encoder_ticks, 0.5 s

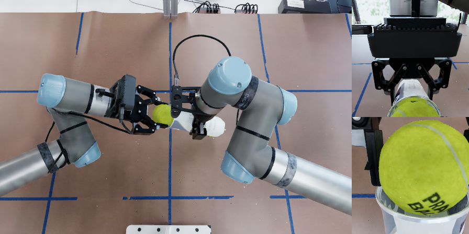R joints 33 -55 98 -83 115 -19, 428 -82 115, 0 18 -98, 100 -2 0, 74. L joints -35 -125 -77 -175 -123 -9, 429 3 177, -2 -85 -53, -100 2 0, 65. Camera 186 -20 807, 35 -1 -94, -2 -100 1
2418,1427,3168,1104,3357,1835,74,1652,622,1177,57,648,1947,65

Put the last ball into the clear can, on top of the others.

2418,1427,3168,1104,3357,1835,34,1654,618,1181,57,650,1948,32
